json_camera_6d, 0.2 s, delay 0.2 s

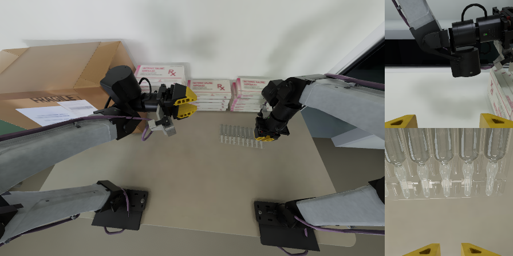R 288 43 492, -1 62 78, 98 16 -12, 13. L 2 -72 342, 100 3 -5, 3 49 87, 39. Camera 555, -4 -47 -88
{"right": {"position": [0.288, 0.043, 0.492], "rotation": [0.198, -0.767, 0.610, 0.980, 0.159, -0.118], "gripper": 0.013}, "left": {"position": [0.002, -0.072, 0.342], "rotation": [-0.051, 0.870, -0.490, 0.031, 0.492, 0.870], "gripper": 0.039}}

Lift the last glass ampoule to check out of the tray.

{"right": {"position": [0.303, 0.061, 0.530], "rotation": [0.172, -0.795, 0.581, 0.985, 0.127, -0.119], "gripper": 0.013}, "left": {"position": [0.002, -0.072, 0.342], "rotation": [-0.051, 0.870, -0.490, 0.031, 0.492, 0.870], "gripper": 0.040}}
